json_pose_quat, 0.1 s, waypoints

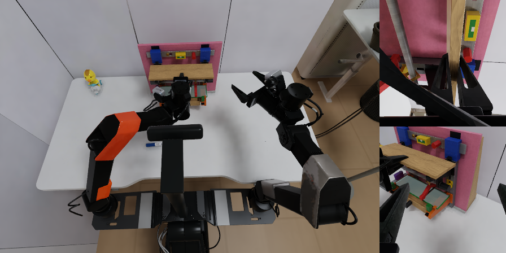R 305 -232 305, 84 54 -3, 54 -84 0, 97. L 405 -18 236, 99 -3 -10, 10 0 99, 8. Camera -147 -32 806, 49 -1 -87, -5 -100 -1
{"right": {"position": [0.305, -0.232, 0.305], "rotation": [0.196, -0.689, -0.204, -0.667], "gripper": 0.097}, "left": {"position": [0.405, -0.018, 0.236], "rotation": [0.480, 0.532, 0.518, 0.468], "gripper": 0.008}}

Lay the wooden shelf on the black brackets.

{"right": {"position": [0.304, -0.232, 0.305], "rotation": [0.197, -0.688, -0.204, -0.668], "gripper": 0.098}, "left": {"position": [0.415, -0.020, 0.234], "rotation": [0.479, 0.532, 0.518, 0.468], "gripper": 0.000}}
